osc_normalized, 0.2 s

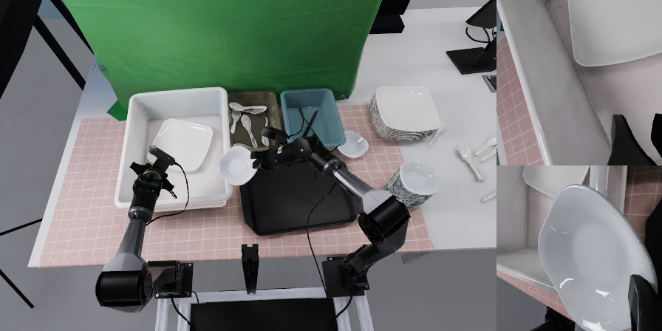R 303 0 225, 20 61 -77, 8 -79 -60, 4. L 307 343 194, 61 22 -76, -37 -77 -52, 25. Camera -159 36 1055, 48 -1 -87, -4 -100 -1

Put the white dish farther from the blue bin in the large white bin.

[0.003, 0.001, -0.014, -0.006, 0.008, -0.003, 1.00, -0.023, 0.022, 0.018, -0.009, -0.009, 0.016, 0.51]
